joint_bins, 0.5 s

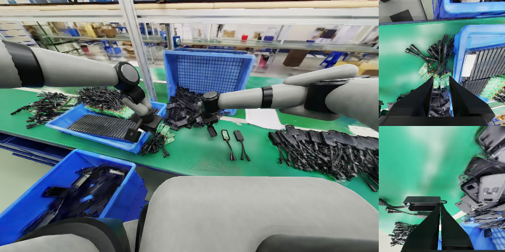R joints -72 24 -82 -102 -20 59 -82, 480 -54 56, 6 -25 -97, 97 23 -1, 1. L joints -95 62 -95 -105 -58 -60 -34, 385 240 113, 10 12 -99, 29 95 14, 33. Torso joints 520. Base. Camera 62 61 482, 70 0 -72, 1 -100 0

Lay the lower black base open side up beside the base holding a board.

127 123 128 136 132 143 128 0 126 112 120 122 149 156 91 96 128 128 128 128
